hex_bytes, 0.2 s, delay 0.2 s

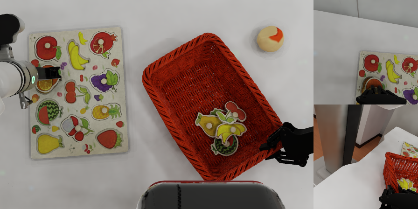R 214 771 34, -72 67 -19, -50 -31 81, 14. L -256 804 202, -1 97 23, 99 -2 11, 12. Camera 851, -2 99 17, 100 2 0

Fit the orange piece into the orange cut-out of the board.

800800800800800800D5C7F27DB83780780781DFDC
